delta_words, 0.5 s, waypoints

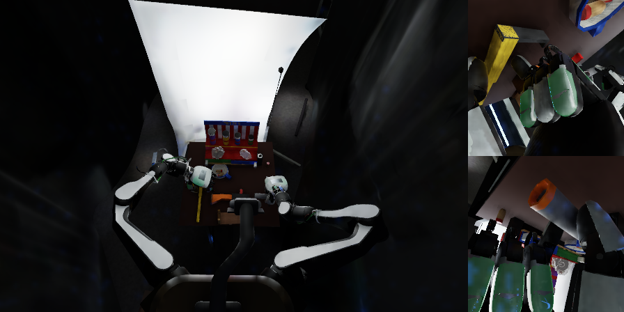R 165 1069 455, -67 74 3, -4 1 -100, 20, tips 47 94 66, 47 49 71, 21 76 6, 35 74 -11, 48 72 -25. L -150 1112 505, -1 88 -48, 100 0 -2, 31, tips 31 -99 73, 31 -41 76, 20 -73 13, 36 -71 1, 49 -73 -16. Camera 1123, 1 84 54, 100 -1 0

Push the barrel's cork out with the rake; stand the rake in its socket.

R right 0 close 20t500500500 L down 3 tipaway 0 close 31t500508498i500493498
